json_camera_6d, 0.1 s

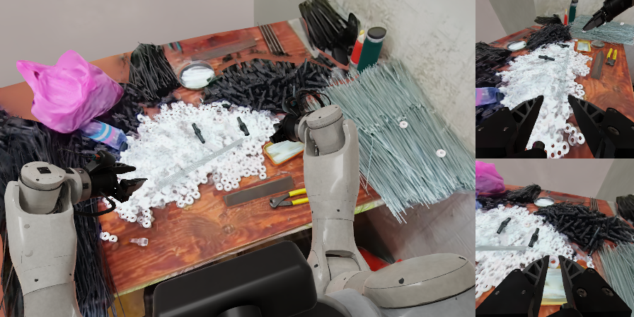R 120 -92 987, -35 -16 92, 83 -50 23, 19. L -264 45 898, 56 -8 83, 71 57 -42, 45. Camera 882, -4 -56 -83
{"right": {"position": [0.120, -0.092, 0.987], "rotation": [-0.430, -0.849, -0.306, 0.833, -0.504, 0.228], "gripper": 0.019}, "left": {"position": [-0.264, 0.045, 0.898], "rotation": [0.438, -0.818, -0.374, 0.706, 0.570, -0.420], "gripper": 0.045}}

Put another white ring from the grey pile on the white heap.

{"right": {"position": [0.052, -0.096, 0.994], "rotation": [-0.476, -0.816, -0.329, 0.768, -0.568, 0.296], "gripper": 0.005}, "left": {"position": [-0.264, 0.045, 0.898], "rotation": [0.438, -0.818, -0.372, 0.708, 0.569, -0.419], "gripper": 0.046}}
